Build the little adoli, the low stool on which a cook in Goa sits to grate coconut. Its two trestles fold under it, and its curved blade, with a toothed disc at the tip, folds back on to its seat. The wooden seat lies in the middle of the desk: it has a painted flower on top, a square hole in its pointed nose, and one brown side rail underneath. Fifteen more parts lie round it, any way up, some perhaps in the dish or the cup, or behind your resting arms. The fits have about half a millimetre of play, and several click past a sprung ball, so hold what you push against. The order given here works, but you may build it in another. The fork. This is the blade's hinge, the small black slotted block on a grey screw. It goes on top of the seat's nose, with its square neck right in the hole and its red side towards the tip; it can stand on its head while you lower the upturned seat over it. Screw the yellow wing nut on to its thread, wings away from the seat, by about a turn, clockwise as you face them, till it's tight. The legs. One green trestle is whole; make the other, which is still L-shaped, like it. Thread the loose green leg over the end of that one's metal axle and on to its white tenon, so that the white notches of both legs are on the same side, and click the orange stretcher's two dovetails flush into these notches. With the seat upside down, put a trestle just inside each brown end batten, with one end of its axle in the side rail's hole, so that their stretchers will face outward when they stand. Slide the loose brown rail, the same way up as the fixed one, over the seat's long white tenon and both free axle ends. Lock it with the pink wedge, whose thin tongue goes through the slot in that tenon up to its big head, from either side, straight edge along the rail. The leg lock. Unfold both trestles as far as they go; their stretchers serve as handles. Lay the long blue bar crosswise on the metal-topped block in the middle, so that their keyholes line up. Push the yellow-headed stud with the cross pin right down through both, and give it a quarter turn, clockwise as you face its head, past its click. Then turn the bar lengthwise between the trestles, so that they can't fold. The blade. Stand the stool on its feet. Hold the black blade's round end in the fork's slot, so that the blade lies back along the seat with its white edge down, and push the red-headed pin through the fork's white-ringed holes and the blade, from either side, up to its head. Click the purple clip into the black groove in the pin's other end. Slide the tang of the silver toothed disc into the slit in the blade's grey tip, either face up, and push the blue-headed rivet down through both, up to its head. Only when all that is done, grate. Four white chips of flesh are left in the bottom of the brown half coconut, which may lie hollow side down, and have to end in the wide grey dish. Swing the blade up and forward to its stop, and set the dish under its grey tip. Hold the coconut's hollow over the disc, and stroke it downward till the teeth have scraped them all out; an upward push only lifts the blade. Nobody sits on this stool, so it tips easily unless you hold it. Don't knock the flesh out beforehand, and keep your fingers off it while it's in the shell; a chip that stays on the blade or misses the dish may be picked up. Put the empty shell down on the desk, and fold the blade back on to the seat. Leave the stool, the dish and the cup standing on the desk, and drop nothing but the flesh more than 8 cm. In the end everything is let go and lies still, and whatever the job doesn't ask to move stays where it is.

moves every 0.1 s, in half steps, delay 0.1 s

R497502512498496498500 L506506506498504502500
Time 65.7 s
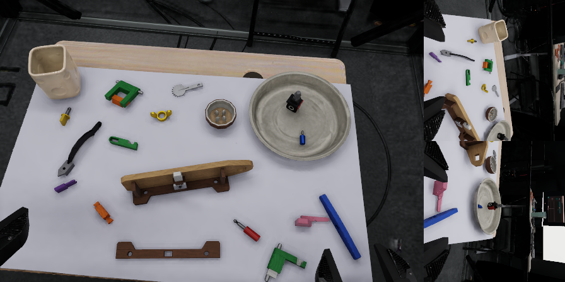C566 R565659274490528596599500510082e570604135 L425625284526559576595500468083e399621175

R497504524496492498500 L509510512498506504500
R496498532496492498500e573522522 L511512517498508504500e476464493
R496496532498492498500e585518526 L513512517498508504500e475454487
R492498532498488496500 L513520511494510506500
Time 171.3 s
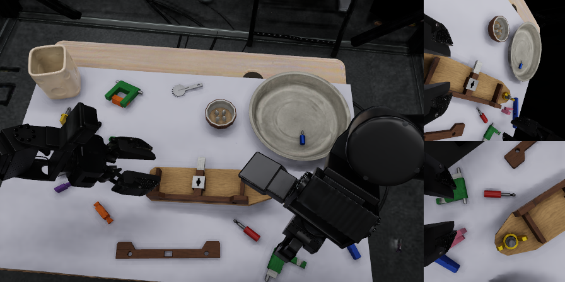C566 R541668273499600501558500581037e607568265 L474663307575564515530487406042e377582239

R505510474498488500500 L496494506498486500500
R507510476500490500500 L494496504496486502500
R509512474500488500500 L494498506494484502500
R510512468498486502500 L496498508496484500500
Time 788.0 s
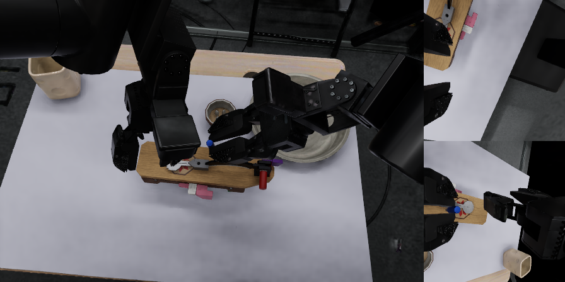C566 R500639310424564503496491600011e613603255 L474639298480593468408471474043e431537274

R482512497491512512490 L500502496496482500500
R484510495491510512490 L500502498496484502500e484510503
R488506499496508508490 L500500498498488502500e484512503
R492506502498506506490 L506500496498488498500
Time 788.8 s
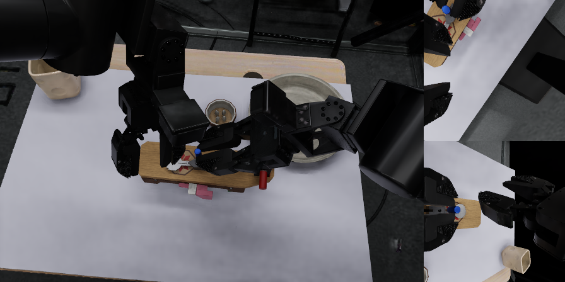C566 R495645308418557506507500600011e612610252 L475639297486591461415469458043e428538274

R496504502 L502500498498490500500
R496502502500504504490 L500500498498490500500
R496500504
R500502502 L500502500500494500500
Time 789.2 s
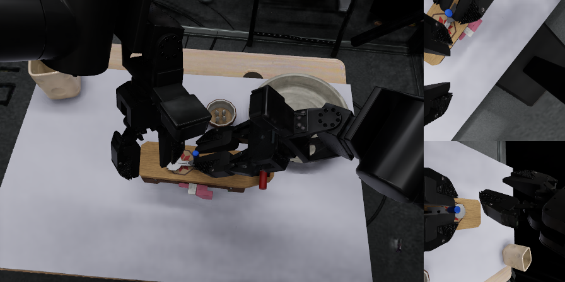C566 R494647307417555507510502600011e612612251 L475639296489590459418468453043e428538274

R502500506 L502502500498494500500
R502504506 L500500498498492500500
R504504506 L500500498498492500500
R504506504 L500500498498492500500
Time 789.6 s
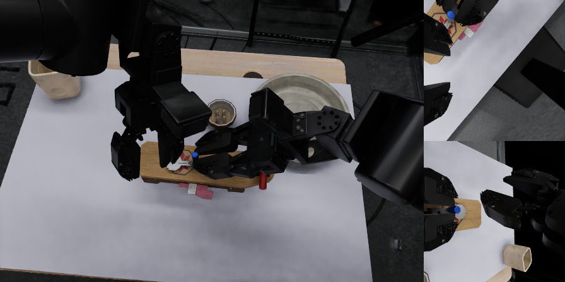C566 R494648307417555507510501600011e612613250 L475639296491590457420468450043e427538274

R504504506 L500500500498492502500
R504506506 L500500500500492502500
R504506506 L502500500500492500500
R502506506 L502500498498494500500e490506501
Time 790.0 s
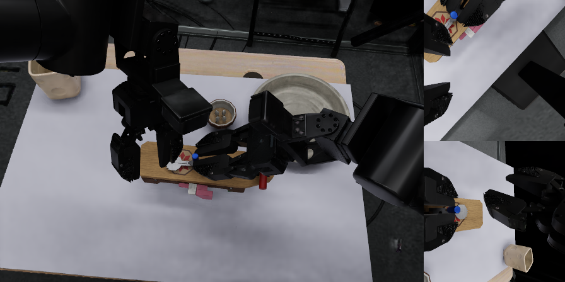C566 R494649307416555507510501600011e612613250 L475639296492590456422467446043e427538273

R504504506 L500502498498494500500e490508501
R504504506 L502502498498492500500
R502502504
R502500504
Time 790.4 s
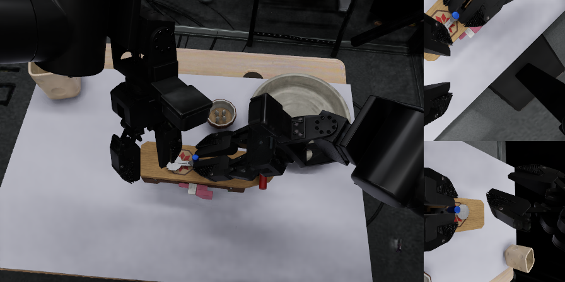C566 R494651307416555507510501600011e612614249 L475639296494589455425466443043e426539273

R504496506
R504496506
R502496506
R502496506
R502496506
R502496506
R502496506
R502496506
R502496504
hold
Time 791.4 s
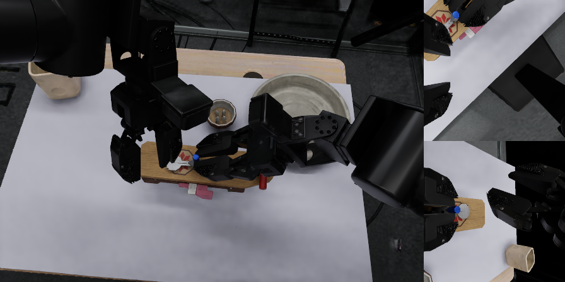C566 R495651308417555508510501600011e612614249 L475639296495589455425466443043e426539273

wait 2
L502500496498486500500
R500498502498500500490 L504500492494470500500
L502498492492464502500
L502498494492462502500
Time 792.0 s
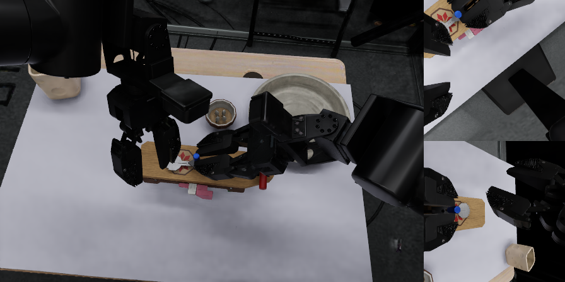C566 R495650308417555508510501599011e612614250 L476639294503587451437464432043e424539272

L502498494494462502500
L502498492494464500500
L502498492492464498500e461512488
L502498492492462496500e453516486
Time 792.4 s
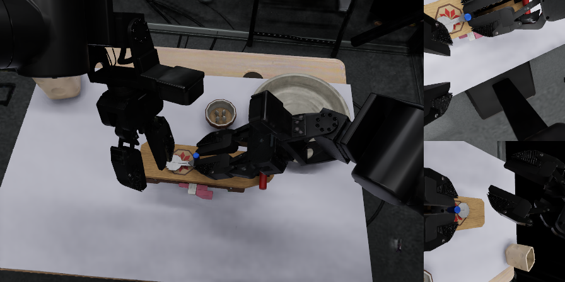C566 R495650308417555507510502599011e612614250 L476639293516585449458460419043e419539270

L508498492494462492500
L508496492494464492500
L504496492494462494500
L502498492494462496500
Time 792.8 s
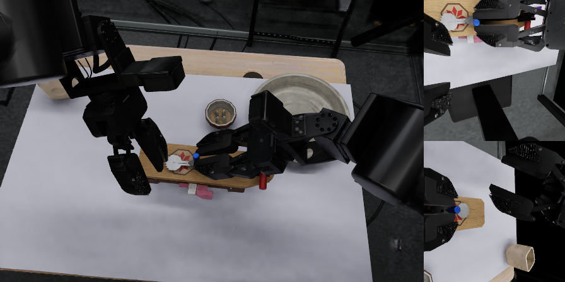C566 R495650308417555507510502599011e612614250 L478639292535581453480458412043e411541267

L502498492494464494500
L502498492494464494500e449520473
L502500492494462494500e447526471
L508500492494462492500
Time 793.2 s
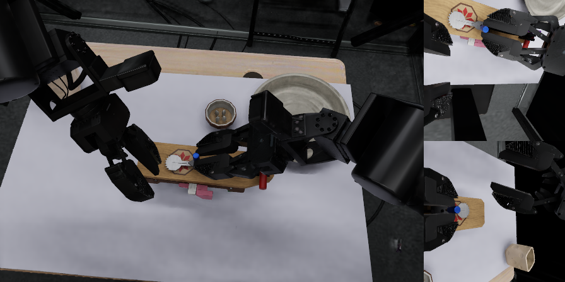C566 R495650308417555507510502599011e612614250 L478640291550578462503454411043e402544261

L506502492494464494500
L504504492494464494500
L504504492496464492500
L502506492498462492500
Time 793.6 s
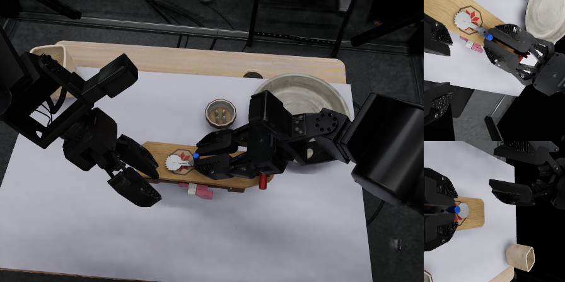C566 R495650308417555507510502599011e612614250 L479641290561574473522451416043e394548256

L502508492498462492500e441556447
L504508492501464490500e441568443
L508508492502464490500
L506510492501462490500
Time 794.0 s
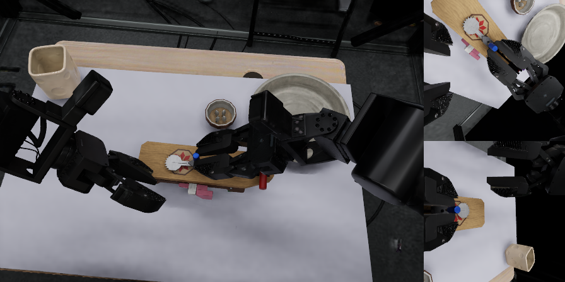C566 R495650308417555507510502599011e612614250 L480643289571570494544450426043e382561243

L506510492501466490500
L506508492501470490500
L506504492500478492500
L504504494500480494500
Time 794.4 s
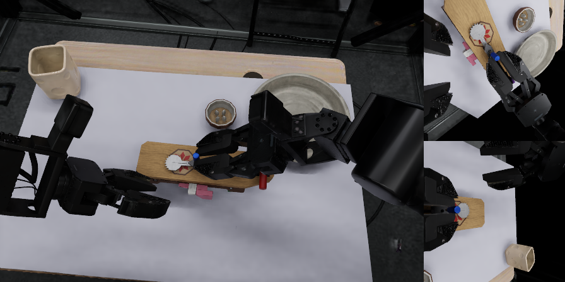C566 R495650308417555507510502599011e612614250 L480646288574567509556447436043e376575232

L504506498502480494500
L506506496502480494500
L504504498500484494500
L504502498500486494500e502534464
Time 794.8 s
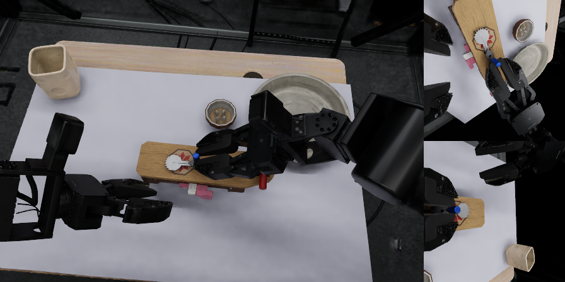C566 R495650308417555507510502599011e612614250 L481648287574565520563446444043e374589222

L502502500502484496500e502528464
L502504498502484496500
L502504498500486496500
L500504500500486496500
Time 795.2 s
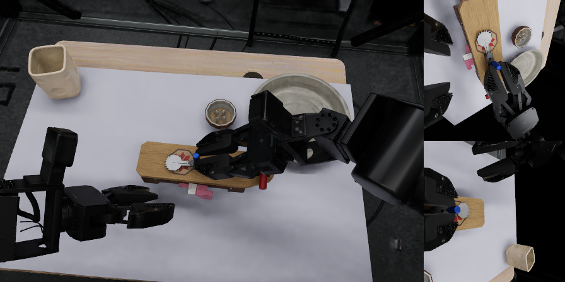C566 R495650308417555507510502599011e612614250 L481649286573562529567444452043e375597214

L500500502502490498500
L502502502502490498500
L502502502502486496500
L502506498500486496500
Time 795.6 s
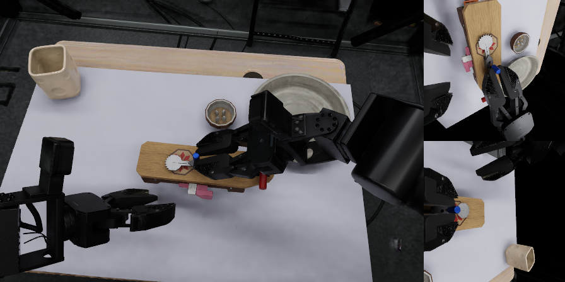C566 R495650308417555507510502599011e612614250 L481650286571561535570443457043e377601209

L502506498500486496500
L500506500502484496500
L502504498500490498500
Le500498492
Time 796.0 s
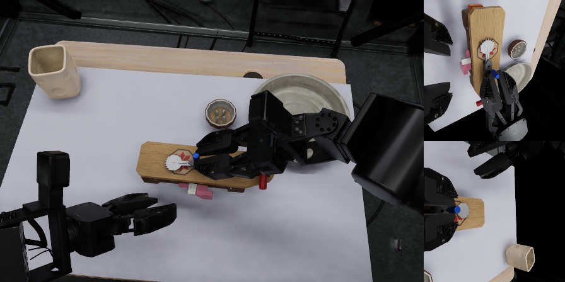C566 R495650308417555507510502599011e612614250 L481651286569559542573442464043e379606202

hold
hold
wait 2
R504506502
R506510504502500496490
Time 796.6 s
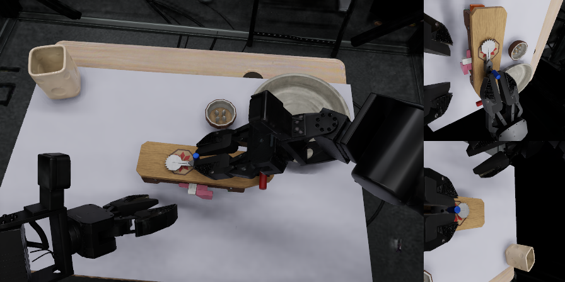C566 R495650308416555507510502600011e612614250 L481651286568559542573442464043e379606201

R504510502
R502504500
hold
hold
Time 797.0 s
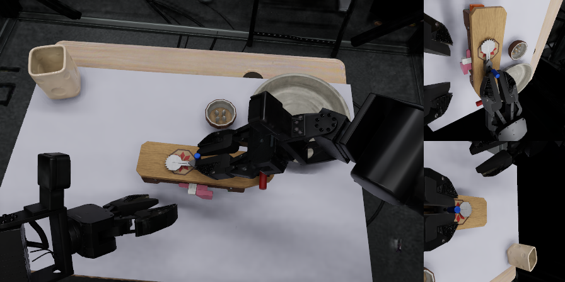C566 R495651308418556508510501599011e612614250 L481651286568559542573442464043e379606201

R500502500
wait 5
R500504500
R500504500
R500506500
R500506500
R502508500
